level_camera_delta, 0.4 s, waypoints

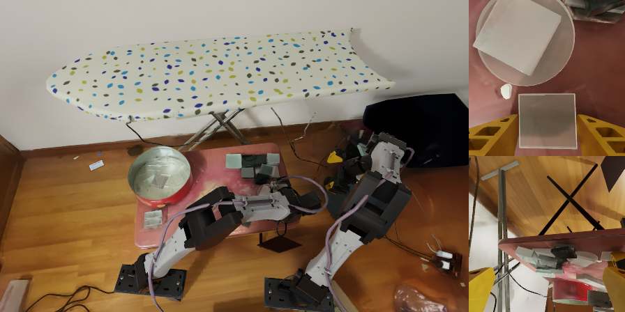R 362 754 451, -45 86 25, -23 17 -96, 94. L 173 855 350, -2 91 42, 100 0 5, 47. Camera 868, 2 82 57, 100 -2 0

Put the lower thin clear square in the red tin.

R500500500500500500501 L489449501501500496496
